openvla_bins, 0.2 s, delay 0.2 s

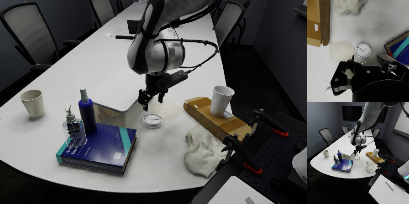R -1 19 884, -5 82 57, -71 37 -60, 87. Camera 610, 5 -82 -57

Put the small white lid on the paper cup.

128 138 135 128 128 128 254
